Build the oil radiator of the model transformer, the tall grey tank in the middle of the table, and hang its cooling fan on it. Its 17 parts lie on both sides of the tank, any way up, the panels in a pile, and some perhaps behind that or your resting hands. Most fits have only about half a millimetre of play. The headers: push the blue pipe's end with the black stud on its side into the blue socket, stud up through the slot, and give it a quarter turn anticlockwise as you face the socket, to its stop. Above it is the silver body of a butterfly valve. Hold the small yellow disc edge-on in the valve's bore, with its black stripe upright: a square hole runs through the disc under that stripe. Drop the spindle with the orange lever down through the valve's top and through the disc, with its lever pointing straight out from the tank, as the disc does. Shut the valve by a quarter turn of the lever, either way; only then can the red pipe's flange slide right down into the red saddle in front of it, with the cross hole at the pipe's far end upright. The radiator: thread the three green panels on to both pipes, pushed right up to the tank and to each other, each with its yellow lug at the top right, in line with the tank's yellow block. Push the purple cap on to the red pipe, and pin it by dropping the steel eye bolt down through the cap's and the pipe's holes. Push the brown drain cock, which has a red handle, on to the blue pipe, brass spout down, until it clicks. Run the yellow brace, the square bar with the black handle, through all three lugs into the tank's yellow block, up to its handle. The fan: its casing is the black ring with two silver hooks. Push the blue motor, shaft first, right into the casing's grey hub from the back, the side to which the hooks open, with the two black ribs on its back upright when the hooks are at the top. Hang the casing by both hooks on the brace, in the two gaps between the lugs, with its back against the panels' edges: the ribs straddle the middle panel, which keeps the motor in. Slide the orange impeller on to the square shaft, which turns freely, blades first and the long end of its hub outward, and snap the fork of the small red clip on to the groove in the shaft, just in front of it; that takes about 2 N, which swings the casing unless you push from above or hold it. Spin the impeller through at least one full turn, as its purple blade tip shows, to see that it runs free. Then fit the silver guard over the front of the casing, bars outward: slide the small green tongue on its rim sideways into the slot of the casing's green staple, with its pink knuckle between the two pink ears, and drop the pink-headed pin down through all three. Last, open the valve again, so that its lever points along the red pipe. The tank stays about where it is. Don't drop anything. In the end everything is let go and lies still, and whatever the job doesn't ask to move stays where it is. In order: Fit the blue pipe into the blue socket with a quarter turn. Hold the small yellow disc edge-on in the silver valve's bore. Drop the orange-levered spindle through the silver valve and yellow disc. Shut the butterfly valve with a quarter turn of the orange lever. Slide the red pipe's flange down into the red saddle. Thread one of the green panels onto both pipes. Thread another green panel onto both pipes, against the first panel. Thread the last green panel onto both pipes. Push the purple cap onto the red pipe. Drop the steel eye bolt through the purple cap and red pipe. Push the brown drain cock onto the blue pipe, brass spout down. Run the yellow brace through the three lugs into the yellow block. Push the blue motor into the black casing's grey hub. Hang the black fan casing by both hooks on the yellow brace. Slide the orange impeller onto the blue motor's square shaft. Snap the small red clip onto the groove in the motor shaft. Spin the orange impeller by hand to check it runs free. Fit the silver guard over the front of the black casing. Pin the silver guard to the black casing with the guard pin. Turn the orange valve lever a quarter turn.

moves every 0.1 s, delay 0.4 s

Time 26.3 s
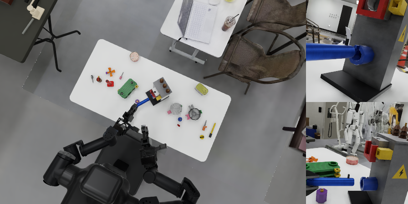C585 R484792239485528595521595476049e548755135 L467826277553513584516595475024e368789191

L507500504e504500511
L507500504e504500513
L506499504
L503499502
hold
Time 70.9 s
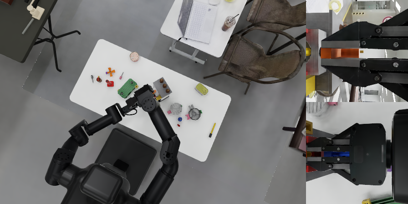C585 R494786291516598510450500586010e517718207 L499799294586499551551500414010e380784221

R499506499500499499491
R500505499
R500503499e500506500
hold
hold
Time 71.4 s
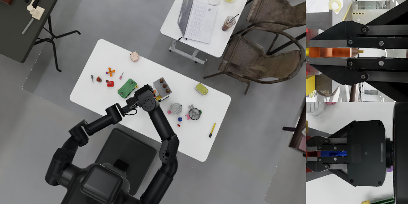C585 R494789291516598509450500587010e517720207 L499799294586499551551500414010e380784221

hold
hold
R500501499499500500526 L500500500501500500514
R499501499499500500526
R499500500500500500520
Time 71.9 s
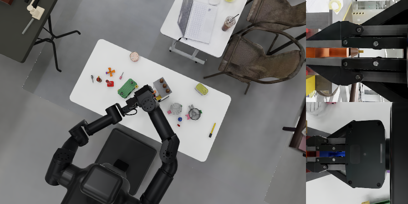C585 R494790290517598510449500586010e517721207 L499799294586499551551500414010e380784221

R500500500500500500506 L501500499500500500494
L501500499500500500491
L501500499500500500494
hold
hold
hold
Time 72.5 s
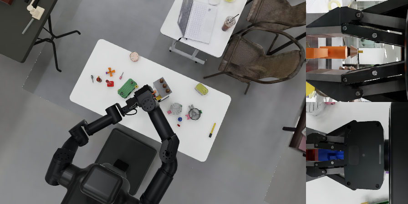C585 R493790290516598509449501586035e517721207 L499799294586499552552500414018e380784221

hold
R498491499 L492500496
R497483498 L485500492
R497475497501501504500 L475502486
R498473496502502507500 L469501482499501501500
R500483498502502504500 L479502488
R501495496502502507500 L485493486500507502509
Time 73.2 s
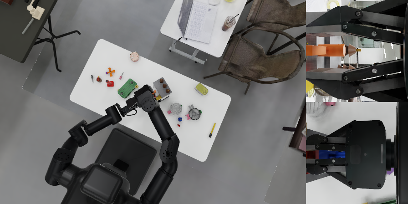C585 R493788290517598508449501586035e517721207 L498798293586498551551500414014e378784220

R503502493502502513500 L485482479499512504509
R507502494502503512500 L484482482500511504506
R505503493502504513500 L487481485500513504510
R503503491502504517500 L488481486500516506509
R508504490502505519500 L491477497501517506512
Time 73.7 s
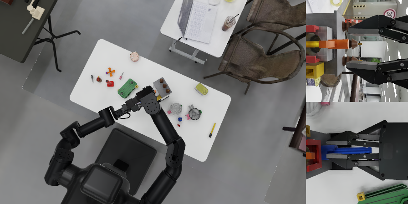C585 R492781288505599511452493588035e524718203 L488797284589501545545500411019e365782219

R508504490503505519500 L496478504501517506507
R507504490503506518500 L501481514501516506505
R507504489503506518500 L504482521501516506500
R506504490502505517500 L509487530500515506500
R507505490502506516500 L513489536500515505500
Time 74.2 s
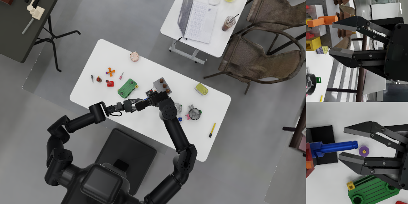C585 R495782284478596516463477590035e535724194 L483788277598511518517502402034e354773227

R505503494502505511500 L511491528500510503500
R506504492501505512500 L511493528501507503500
R504502491502506516500 L513497527500509503500
R509505489502509517500 L512495525500507502500
R508505488502510517500 L509494519501504501500
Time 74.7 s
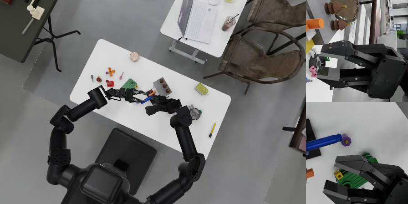C585 R499783279453585524481464591035e544732183 L487783287597521488488501401037e364766242

R508505488501510516500 L504497510
R509506488500510516500e505519473 L502498504
R508505488500511516500e504518472
R508506488500512516500
R509506487500513514500
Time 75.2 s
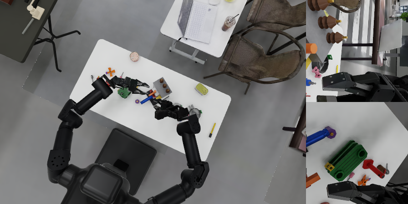C585 R502784275435567535505458591035e548738171 L491782297594525477476500403037e378761250

R509506487500513514500
R508506487499513513500
R509506487498514513500
R509506486498514513500
R509507486498514512500
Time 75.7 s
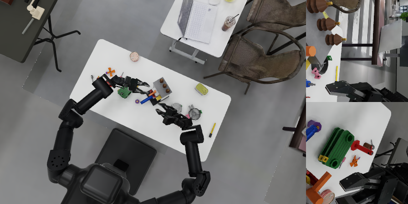C585 R506785270428547551536463585035e551745158 L492782298594525477476500403037e379760250

R509507485497515511500
R509506485497515510500
R509507485497516510500
R509507485496516509500
R509508484495516508500
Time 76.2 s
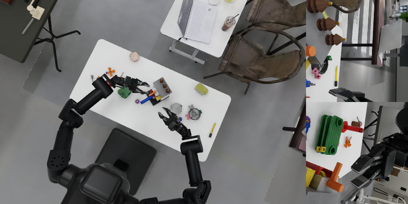C585 R512787264435532569565476573035e553747144 L492782298594525477476501403037e379760250

R509506485495516508500
R509507484494516507500
R510507484494516505500
R510506483493517504500
R510507483493517504500
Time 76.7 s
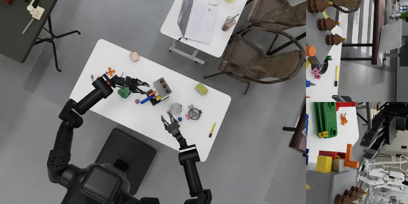C585 R518789258454527584586492550035e554745131 L492782298594525477476501403037e379760250

R509506483493516503500e499492484
R510507482492516502500
R510506482491516500500
R510507483491515499500
R505502490495508499500
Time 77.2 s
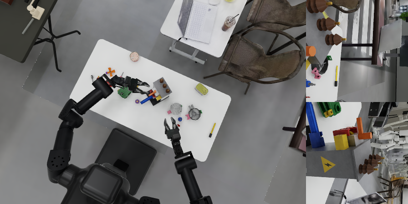C585 R524792251477533592597503523035e554740123 L492782298594525477476501403037e379760250

R504502492495506499500
R506503491495509499500
R504501492496508499500
R503502493496506500500
R503501496497503500500
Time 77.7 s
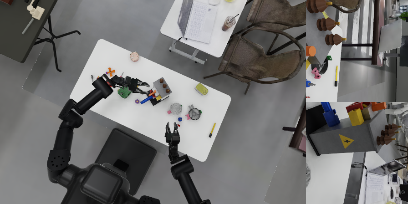C585 R530796243502546589600505495035e555736119 L492782298594525477476501403037e379760250

R503501496498503499500
R504501495497505499500
R503502494496506500500
R503500496498504500500
hold
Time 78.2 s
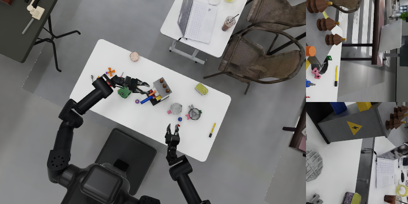C585 R533797240513552585599503483035e555735118 L492782298594525477476501403037e379760250

hold
hold
hold
L504501499500501501500
L507502498
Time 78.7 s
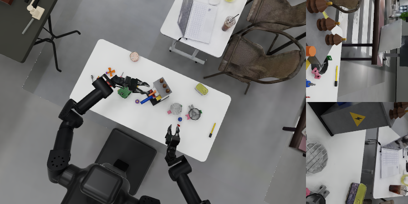C585 R534797238518555582597502477035e555734118 L492782298594525477476501403037e379760250

L511502497
L512504497499501501500
L513504497
L513503498
L508502498
L507501498
L506502499
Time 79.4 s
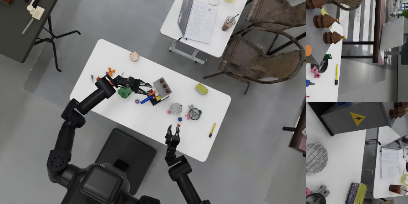C585 R534797238518555582597502477035e555734118 L496783297593526475474500403037e383760250

L507502498
L506502499
L506502499
L507502499
L505501499
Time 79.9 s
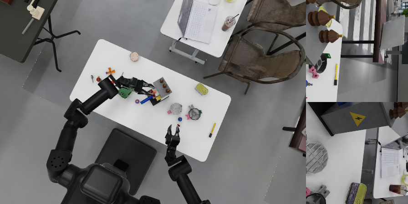C585 R534797238518555582597502477035e555734118 L500784295593527475474499403037e386760250

L502500500500500500470
L500500501500499500470
L500500500500499500481
L500500499500500500492
L500500499500500500492
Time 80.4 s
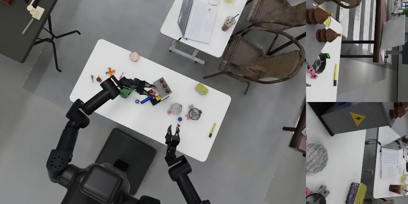C585 R534797238518555582597502477035e555734118 L503785295593527475474499403032e389760250

L500500500500500500492
hold
hold
hold
hold
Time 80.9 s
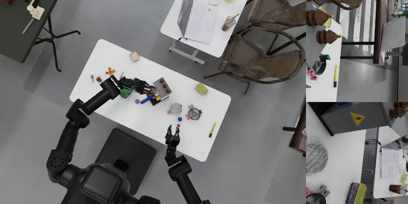C585 R534797238518555582597502477035e555734118 L503785295593527476475500403016e388761250

L500500500500496500490
L500500500500492500490
L500500500500487500490
L500500500500483500490
L499500499500482500490
L498501499500482500490
L498500499500482500490
L498500499500482500490
L498500499500482499490
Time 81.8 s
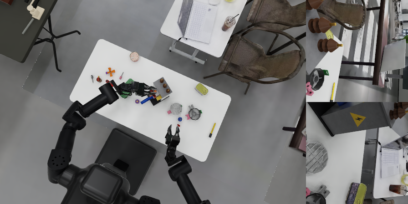C585 R534797238518555582597502477035e555734118 L503785296596527496496500400016e381765247

L499501499500482499490
L499501500499482500490
L499501500499482500490
L499501499499482500490
L499501499500482500490
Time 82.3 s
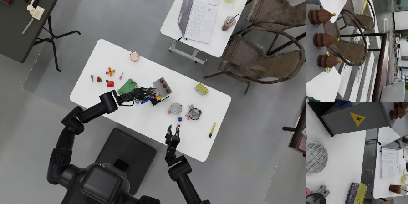C585 R534797238518555582597502477035e555734118 L503785296593527526527500404016e377771240

L499501500500482500490
L499501500499481500490
L499501500499481500490
L499501500500482500490
L499502500500482500490
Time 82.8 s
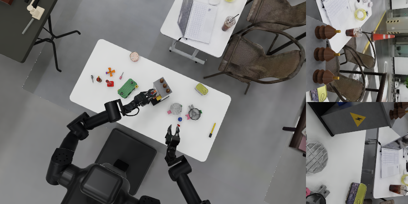C585 R534797238518555582597502477035e555734118 L503785296577527558560500420016e383779230

L500502500499481500490e521500493
L500502500499481500490e521497498
L500502500500482501490
L500502500500482501490
L500501500500482500490
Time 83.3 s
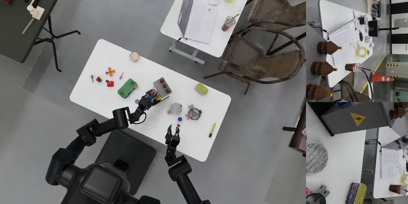C585 R534797238518555582597502477035e555734118 L502784296553527580584499445016e395783221

L501501500500489500490e512492510
L501501501e502495509
hold
hold
hold
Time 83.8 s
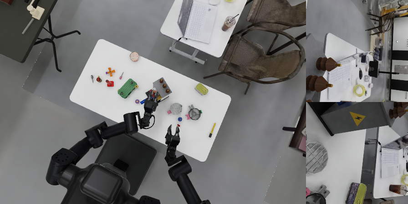C585 R534797238518555582597502477035e555734118 L501785296525527593597499474016e406781219

L500500501500500500526
L500500501500500500526
L500500500500500501520
L500500500500500501505
hold
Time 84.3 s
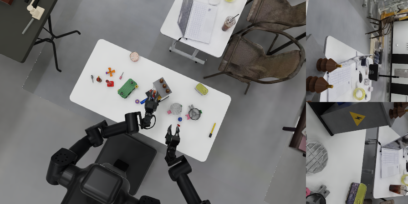C585 R534797238518555582597502477035e555734118 L502785296524527593597499476018e406780221

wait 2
R492494510497497502509 L498498492
R485487519495493504509 L496495484
R482477528497491504522 L495495478
R483476529496491504518 L495496477e488501506
R482476530496491505511 L495495477e488500508
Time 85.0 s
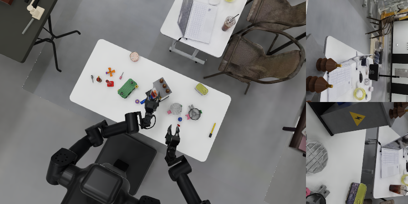C585 R534798238518557581597502477037e555735119 L501785296523527593597500476040e406780221

R491482521499494502500 L498493488
R490483520499494502510 L488500489502503499500
R484484522495492505510 L475507488504504499500
R481477529496491505507 L469512486504505499500
R491483520499495502500 L482509490502503499500e472503501
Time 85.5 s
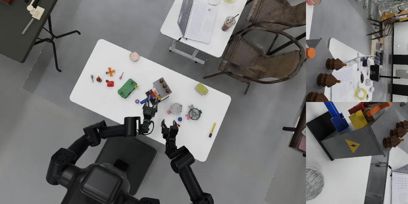C585 R524790249501565576599509492060e556738130 L499782286523528593597500476040e401781221

R490484519498495503500 L480509493502503499500e470501502
R484485522495492505500 L473509493504505499500
R481478528496491505500 L465514493505506500500
R489485519498495503500 L478511493503504500500
R492488515498496502500 L477511493502504500500
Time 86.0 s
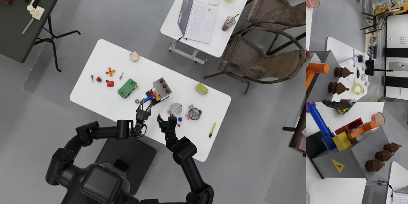C585 R517783258487570571599515503069e556740143 L489785282529522593595499470040e387784221

R490491513496495503500 L473511492503506500500
R488487517497494503500 L465516492504506501500
R493491511499496502500e494500517 L478511493502504501500e472495491
R496494507499498501500e495501511 L477511493502504502500e473494491
R496496506499498501500 L471510493503505501500
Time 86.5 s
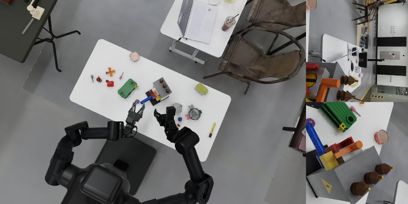C585 R510777267475573563597523512069e554739157 L476789279538515591592500462040e369782221

R494495507499498502500 L464515493503506503500
R496497505 L477510494502504502500
R499499502 L478510494501504503505
L473511492502506504505
L466515492503507505500
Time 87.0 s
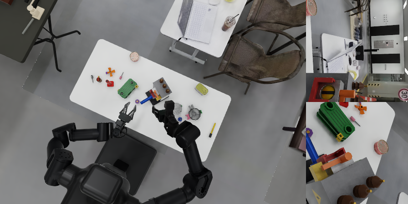C585 R507773272469574559595526517069e552738165 L462795276546511588588504453040e352777218

L478511493501505503500
L477512495500505505500
L472512494500507505500
L465515494500507506500
L477512495500504505500
